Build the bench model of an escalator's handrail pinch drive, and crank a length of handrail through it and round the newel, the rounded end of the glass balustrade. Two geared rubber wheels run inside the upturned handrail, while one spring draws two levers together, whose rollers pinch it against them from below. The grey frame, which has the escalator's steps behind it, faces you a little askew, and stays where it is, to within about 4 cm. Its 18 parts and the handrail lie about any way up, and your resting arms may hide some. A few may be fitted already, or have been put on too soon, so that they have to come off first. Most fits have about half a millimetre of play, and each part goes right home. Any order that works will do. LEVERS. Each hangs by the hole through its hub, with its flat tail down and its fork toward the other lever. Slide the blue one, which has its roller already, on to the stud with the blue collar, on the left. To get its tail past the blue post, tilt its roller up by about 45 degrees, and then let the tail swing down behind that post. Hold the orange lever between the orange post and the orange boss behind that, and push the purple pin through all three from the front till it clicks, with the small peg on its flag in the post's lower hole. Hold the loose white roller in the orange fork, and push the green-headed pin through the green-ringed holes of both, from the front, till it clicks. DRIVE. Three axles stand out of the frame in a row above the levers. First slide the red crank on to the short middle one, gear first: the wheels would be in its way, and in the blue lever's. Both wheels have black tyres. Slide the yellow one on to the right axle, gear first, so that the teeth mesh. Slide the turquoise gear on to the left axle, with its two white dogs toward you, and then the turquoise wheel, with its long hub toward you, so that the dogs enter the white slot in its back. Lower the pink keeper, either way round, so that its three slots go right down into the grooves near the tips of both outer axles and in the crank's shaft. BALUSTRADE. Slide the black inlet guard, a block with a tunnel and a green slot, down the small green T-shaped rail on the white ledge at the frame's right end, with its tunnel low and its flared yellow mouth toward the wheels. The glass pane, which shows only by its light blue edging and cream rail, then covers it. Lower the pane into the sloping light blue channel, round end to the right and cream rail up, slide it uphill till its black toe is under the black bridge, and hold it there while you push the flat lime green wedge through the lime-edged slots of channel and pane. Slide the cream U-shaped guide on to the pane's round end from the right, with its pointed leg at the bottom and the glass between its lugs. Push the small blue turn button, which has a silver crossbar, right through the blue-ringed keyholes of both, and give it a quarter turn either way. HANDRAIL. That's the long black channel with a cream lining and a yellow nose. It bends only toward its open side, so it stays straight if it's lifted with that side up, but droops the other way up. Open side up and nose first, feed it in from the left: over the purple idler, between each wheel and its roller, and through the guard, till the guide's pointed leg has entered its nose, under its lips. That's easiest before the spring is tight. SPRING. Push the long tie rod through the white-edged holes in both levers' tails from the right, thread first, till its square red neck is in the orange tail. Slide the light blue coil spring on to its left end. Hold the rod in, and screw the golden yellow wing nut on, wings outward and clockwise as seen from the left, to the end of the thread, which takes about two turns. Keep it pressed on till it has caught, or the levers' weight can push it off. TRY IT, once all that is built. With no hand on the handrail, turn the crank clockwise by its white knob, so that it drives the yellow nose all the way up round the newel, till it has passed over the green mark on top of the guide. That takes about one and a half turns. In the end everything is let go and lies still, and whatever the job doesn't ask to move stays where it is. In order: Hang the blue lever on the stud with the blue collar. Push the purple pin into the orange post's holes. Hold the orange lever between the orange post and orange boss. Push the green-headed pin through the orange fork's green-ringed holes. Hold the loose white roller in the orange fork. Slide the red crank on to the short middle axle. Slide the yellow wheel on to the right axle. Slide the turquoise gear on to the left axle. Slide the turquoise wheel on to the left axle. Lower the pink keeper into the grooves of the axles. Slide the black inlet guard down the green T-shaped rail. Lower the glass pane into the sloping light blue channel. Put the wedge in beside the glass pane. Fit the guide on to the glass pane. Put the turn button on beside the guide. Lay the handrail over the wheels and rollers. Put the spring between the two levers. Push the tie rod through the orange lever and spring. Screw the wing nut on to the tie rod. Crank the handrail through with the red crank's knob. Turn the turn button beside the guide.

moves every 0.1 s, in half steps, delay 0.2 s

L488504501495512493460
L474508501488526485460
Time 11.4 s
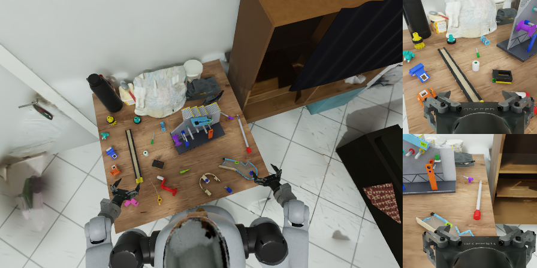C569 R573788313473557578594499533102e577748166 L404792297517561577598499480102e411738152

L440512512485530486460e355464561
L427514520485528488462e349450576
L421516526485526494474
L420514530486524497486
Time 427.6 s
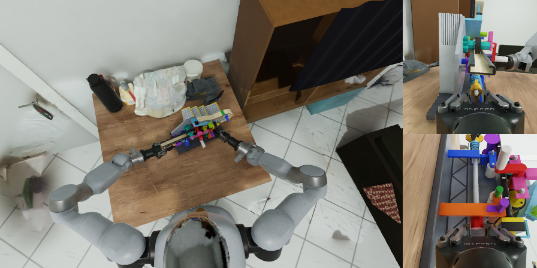C569 R508796373419497559501400497024e612734281 L459798348590515540541497409021e362723258

R496498498 L504498500538500516490
R496498498 L504498500538500516490
R498498498 L504498500538500516490e499522474
R498498498 L506498501538500516490e499526470
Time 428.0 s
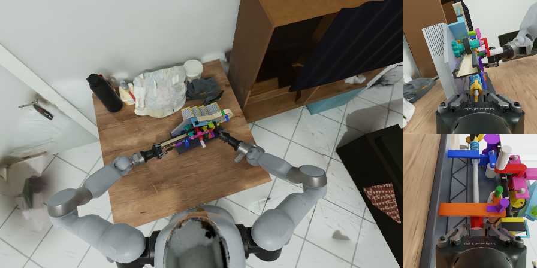C569 R508796373419497559501400497024e612734281 L459798348588514544539529413021e361725254

R496498498 L506496501538498516490
R496498498 L504496500537498516490
R498498498 L504496500537500516490
R498498498 L504496500538500516490
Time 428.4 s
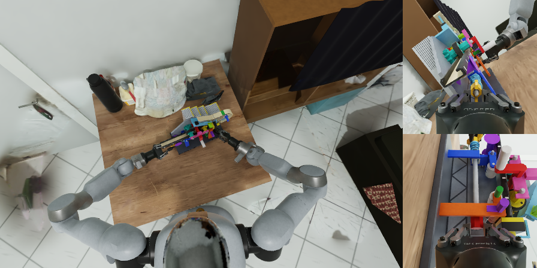C569 R508796373419497559501400497024e612734281 L459798348586513549534557425021e361728250

R496498498 L506496501540500516490e504524482
R496498498 L506496501538500516490e506524483
R498498498 L506496501538500516490
L506496501538500516490
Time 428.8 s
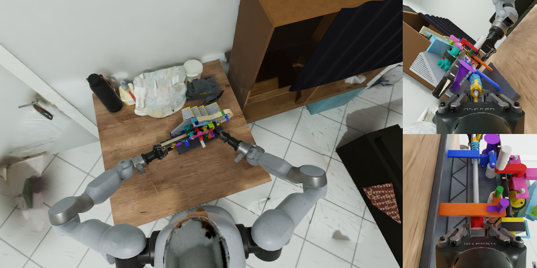C569 R508796373419497559501400497024e612734281 L459797348585510552524580445021e361731247

L506496501538500516490
L506496501538500516490
L506496501538500516490
L506496501538500516490
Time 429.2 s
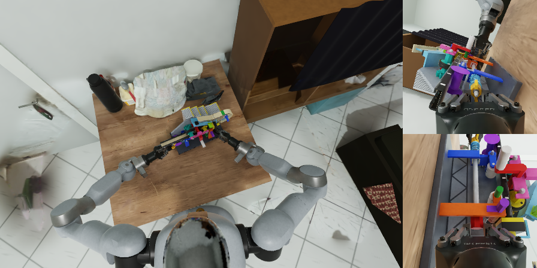C569 R508796373419497559501400497024e612734281 L460797349584506554512595471021e362734246

L506496501540500516490
L506496501540500516490
L506496501538500516490
L506496501538502516490
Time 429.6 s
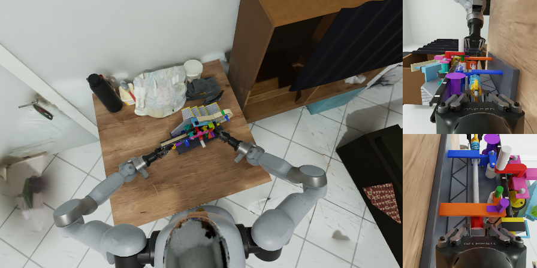C569 R508796373419497559501400497024e612734281 L460797349583501555499600499021e363736246

L506496501538502516490
L504496500523500509490e509516495
L504498500506500501490e505512492
L504498500
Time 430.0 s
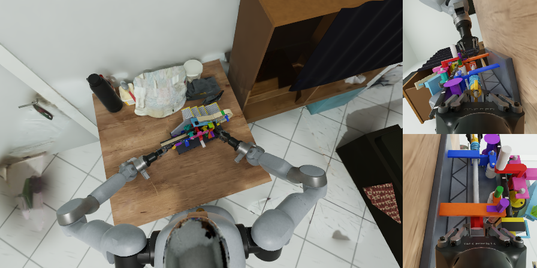C569 R508796373419497559501400497024e612734281 L460797349584497554487596525021e364738246

L504498500
L506498501
L506498499
L504498498
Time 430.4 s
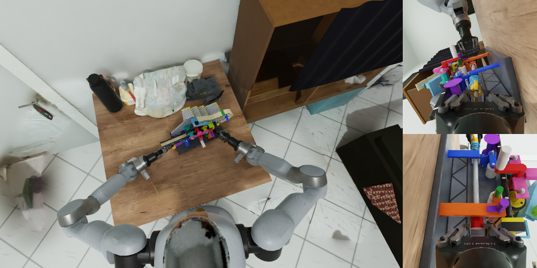C569 R508796373419497559501400497024e612734281 L460797349584496554487596526021e365740246

L504498500
L504498500
L504498500
L504498500
L504498498
L504498498
L504498500500500500514
L504498500500500500510
L504498498500500500508
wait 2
L496502500
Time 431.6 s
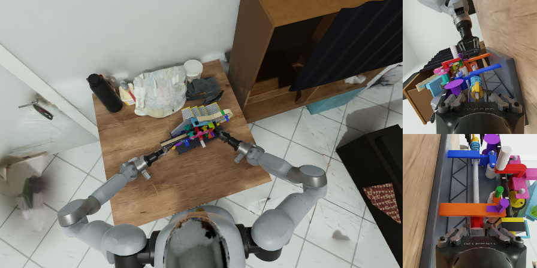C569 R508796373419497559501400497024e612734281 L461796349584496554488596526029e365740246

hold
L485502494
L477504489
L479506490
L485508490
L485508488
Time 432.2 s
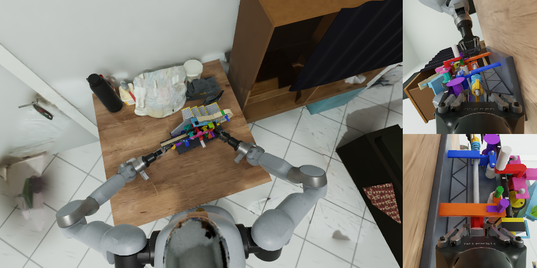C569 R508796373419497559501400497024e612734281 L458796348584496554488596527029e364739245

L485508488
L487508491
L489506493
L489506493
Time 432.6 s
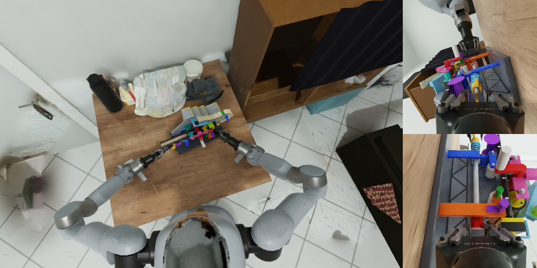C569 R508796373419497559501400497024e612734281 L456796346584496554488596527029e363738243

L487506491
L491508493
L496508496
L500506498
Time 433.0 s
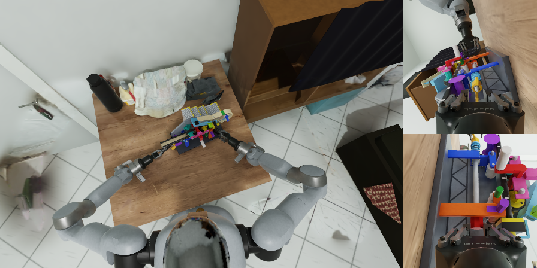C569 R508796373419497559501400497024e612734281 L453796345584496554487596527029e363737243

L500506498
L500506498
L500504498
hold
hold
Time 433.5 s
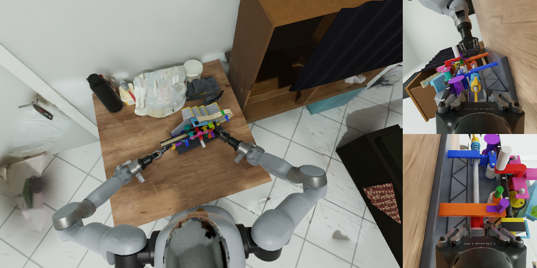C569 R508796373419497559501400497024e612734281 L453797345584496554487596526029e362736242

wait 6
L496500498476498483500
L494500497451494465500
L493500493444494460500
L495498493444494460500
L494496495444494458500
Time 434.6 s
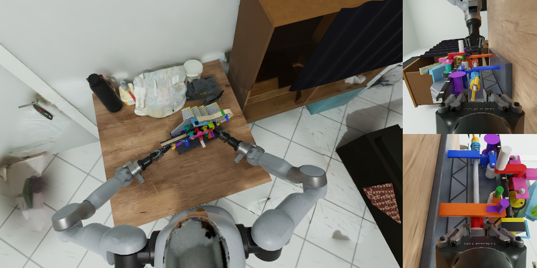C569 R508796373419497559501400497024e612734281 L453797344582496557503600503029e362736241

L497498492444494458500
L497500492446494460500
L495498491446494460500
L497496492444494458500
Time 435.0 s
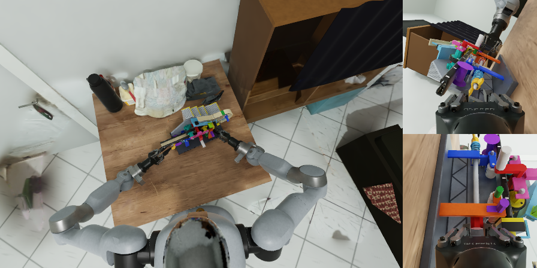C569 R508796373419497559501400497024e612734281 L451797343577497564537584460029e360734239

L497496494444496458500e491486487
L502494496448498456500e497494490
L502492500451500454500
L502496502449500454500
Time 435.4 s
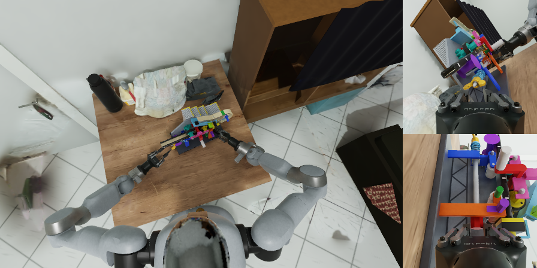C569 R508796373419497559501400497024e612734281 L450797342574500567557551436029e359731237

L497496506451500452500
L500498504451500454500
L500502504449500454500e506516485
L502498502449500454500e507522477
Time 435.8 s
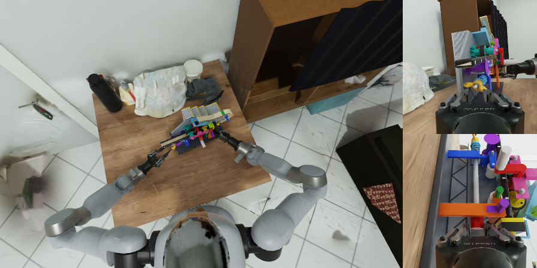C569 R508796373419497559501400497024e612734281 L451797342574500567567502426029e359732236

L498496504451500452500
L499496506454500457500
L501500508456500461500
L510498515476500477500
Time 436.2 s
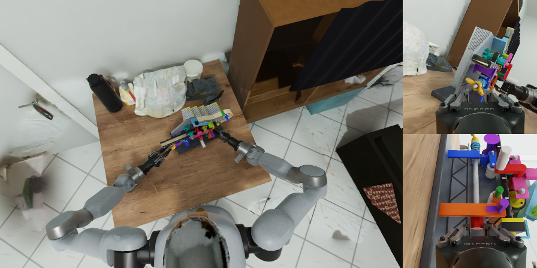C569 R508796373419497559501400497024e612734281 L451797342575500567557448436029e360735234

L520498522495498493500
L523498527515498514500
L521496526531500527500
L512494517541500535500e508516499
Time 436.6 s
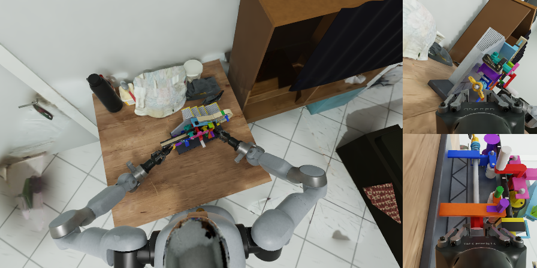C569 R508796373419497559501400497024e612734281 L454797344574500567553439441029e361737235

L503498508542498539500e505512490
L495498508544498539500
L497496506544498539500
L495498508544498539500
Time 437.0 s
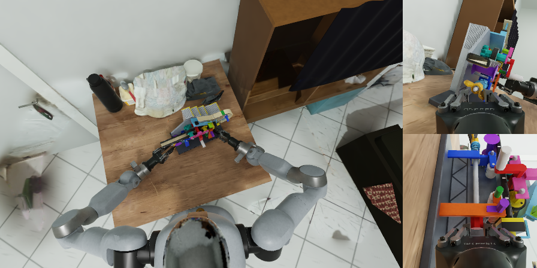C569 R508796373419497559501400497024e612734281 L457797346575500566565479427029e363740235

L497496506544498539500e506516481
L497496506544498539500e509522475
L495496506544498539500
L495494506546498539500
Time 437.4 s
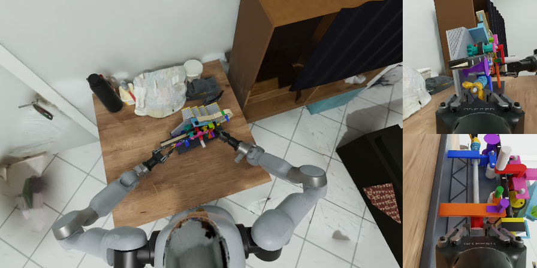C569 R508796373419497559501400497024e612734281 L457797347575501566565518426029e363741234

L497494508546498539500
L497492508544498537500
L497492508544498537500e510520481
L499490508546498539500e510520481
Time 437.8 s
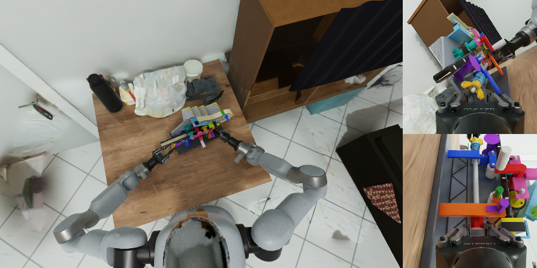C569 R508796373419497559501400497024e612734281 L457798346575501566553559439029e364743231

L499490508546498539500
L501490506546500537500
L502490504546500537500
L504494504546500539500
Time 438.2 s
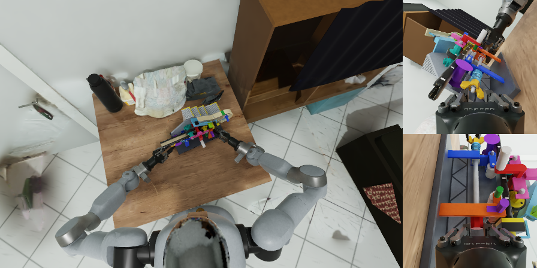C569 R508796373419497559501400497024e612734281 L457798347574501567531588464030e365745228

L504494504544500539500
L506494505544500539500
R498496500 L508496503546500541500
R498496500 L508496503546500541500
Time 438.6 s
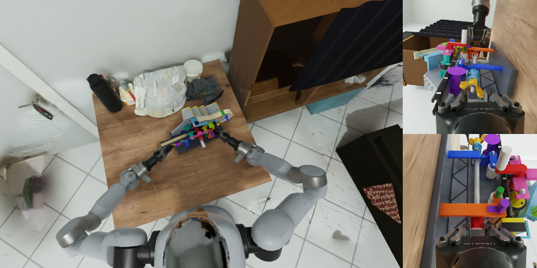C569 R508796372419498559501400497024e612734281 L456797347574501567500600500032e366746228

R498496498 L512494499546502539500
R498498498 L514496498544502539500
R498498498 L515496496544502539500e506510497
R496498498 L517498494526502521506e507512495
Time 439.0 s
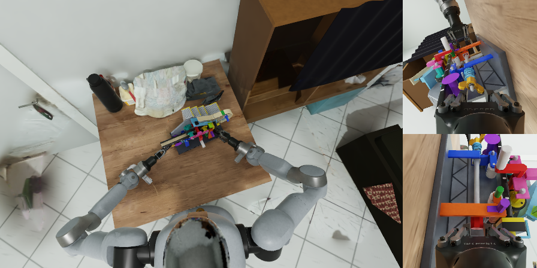C569 R508796373419498559501400497024e612734281 L455797349573501568472592529034e366746228

R496498498 L517498494506502503500
R496498498 L517500494
R496498498 L517498492
R496498498 L517498492
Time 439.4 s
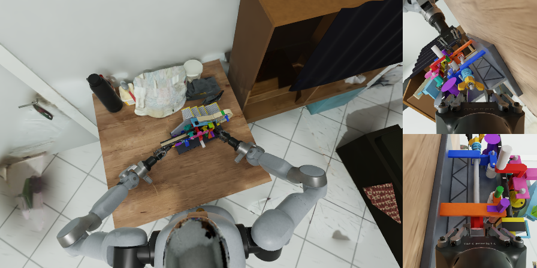C569 R508796373419498559501400497024e612734281 L455797349572500569460582542033e366746227

R496498498 L517498494
R496498498 L517498494
R496498498 L517498492
R496498498 L517498492
R496498498 L517498494
R496498498 L517498494
R496498498 L517498492
R496498498 L517498492
R496498498 L508500485478504480500
R496498498 L499500476458504459500
L491498471449504452500
L485492474449502450500
L483488486449500450500
L489492493447500450500
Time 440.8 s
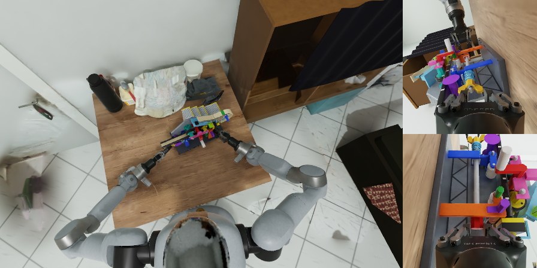C569 R508796373419498559501400497024e612734281 L454799344574501567486598514031e365745225

L494494499447500450514
L496496502449500452500
L498498502449500452496
L498498504447500452489
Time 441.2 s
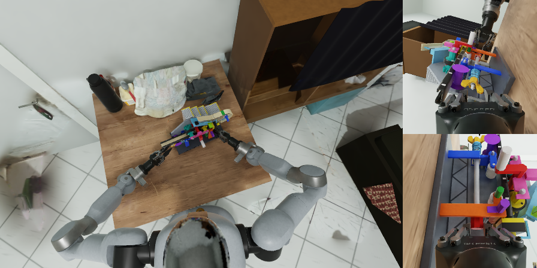C569 R508796372419498559501400497024e612734281 L452797342574500567527591470041e364743225

L498500502447500452490
L498498502447500452500
L498500500447500452500
L498500502447500452500e502504498
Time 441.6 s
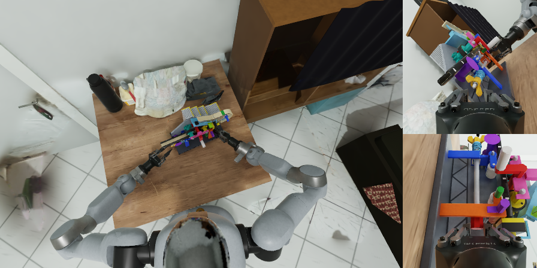C569 R508796372419498559501400497024e612734281 L452797343574500567552562442031e363742226

L498500502447502452500e505510492
L498498504447500452500
L495498506449498452500
L498500502447500452500
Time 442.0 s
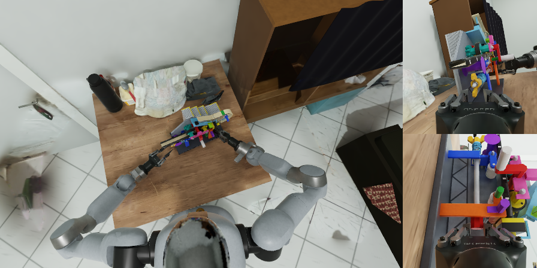C569 R508796372419498559501400497024e612734281 L452797342575500567566513426030e363742226

L498502502447500452500e509516489
L500500504447500452500e512520485
L498498504447500450500
L496498504447500450500
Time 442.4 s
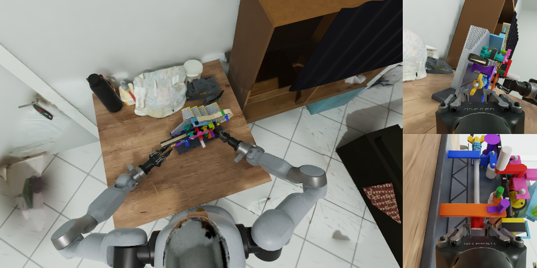C569 R508796372419498559501400497024e612734281 L452797342575500567561460432030e364743226

L496500504469498473500
L498500504493498493500
L498496504
L498496504
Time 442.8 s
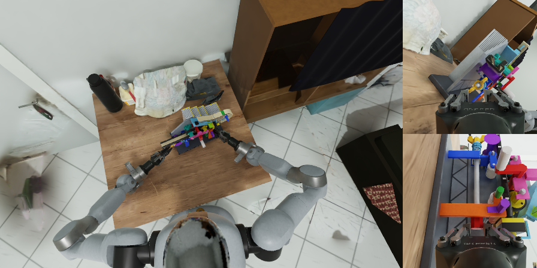C569 R508796372419498559501400497024e612734281 L452797342574500567546428448030e365745225

L498498504
L498498504
L498498504
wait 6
L500500500476502479500
L500500500454502459500
L500500500447500452500
L500502498447500452500
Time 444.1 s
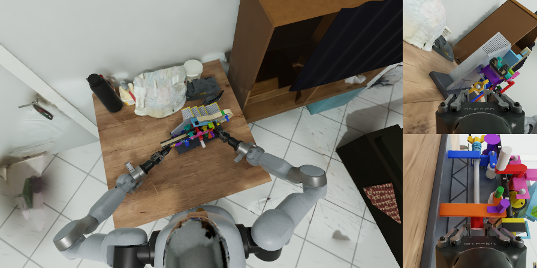C569 R508796372419498559501400497024e612734281 L452797343574499567538418457030e365745225

L502502496447500452500
L502502498445500452500e509512489
L504502498447502452500e507512491
L504500498451502454500
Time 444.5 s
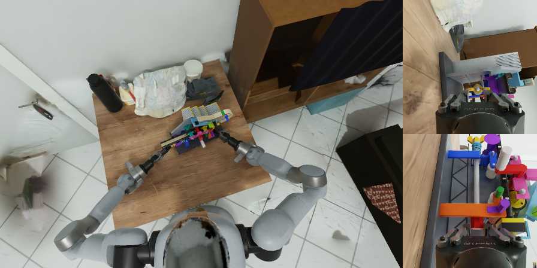C569 R508796372419498559501400497024e612734281 L451797344574500567500400500030e366746224

L511504507473500475500
L523504514494500495500
L528502519515500514500
L526502523529500527500e508510523
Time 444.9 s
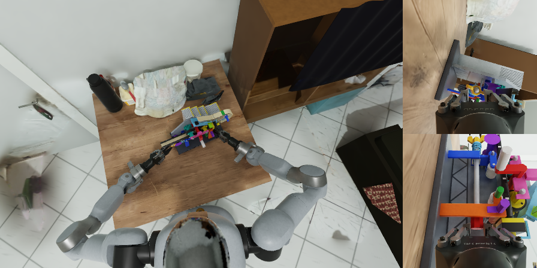C569 R508796372419498559501400497024e612734281 L453797345574499567480404521030e367748224

L514496516541500535500e502502518
L510494505544502539500
R498498498 L508494503546500541500
R498498498 L510494501546500541500
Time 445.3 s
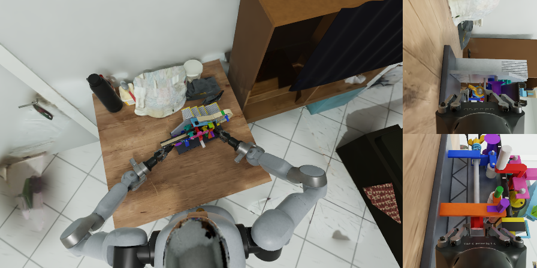C569 R508796373419498559501400497024e612734281 L456798348574500567504400495030e368750227

R496498498 L512492499546502539500
R496498498 L514492498546502539500
L514492498546502539500e504508496
R498498498 L517494496546504541500e505508494
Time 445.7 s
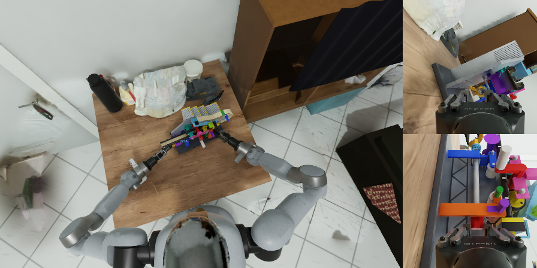C569 R508796373419497559501400497024e612734281 L455798349573500568531411467031e368749227

R496498498 L519494496544502539500
R496498498 L519496494544502539500
R494498497 L519498492544504539500
R494498497 L519498492544504541500
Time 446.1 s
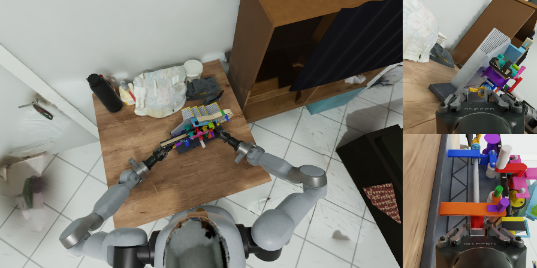C569 R508796373419497559501400497024e612734281 L455797349573500568555440441032e368749227

R494498495 L521502490544504541500
R494498495 L521504490544502541500
R492498495 L519508490542502541500e511516487
R492500495 L519512490540502540500e514520483
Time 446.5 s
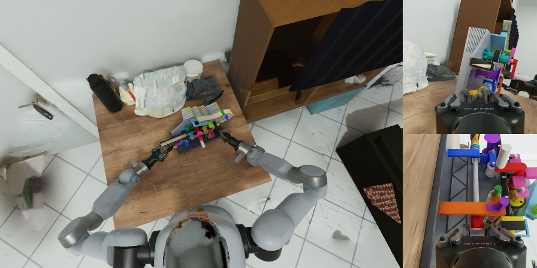C569 R508796373420497559501400497024e612734281 L455795349574499568567483427031e367748227

R492500495 L517514492540502540500
R492500495 L517518492540502540500
R492500495 L517520494540500542500
R492502495 L515522496540500542500e522530480
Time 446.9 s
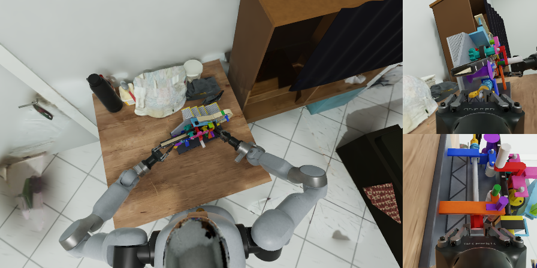C569 R509795373420497559501400496024e612734281 L456794349574498567565528429029e368750225

R492502495 L514524498540500542500e526534479
R492502495 L512526501540498542500
R492502495 L510526503540498542500
R493502493 L510528505539498544500
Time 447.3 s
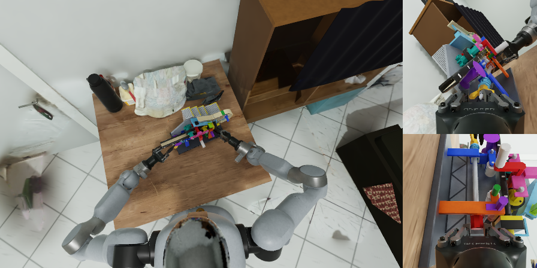C569 R509795373420497559501400496024e612734281 L457793348575498566548571448028e371753221

R493502493 L507528509541496545500
R492502495 L505528511541496545500
R492502495 L502526514541496545500
R492502495 L502524516543496545500e505506513
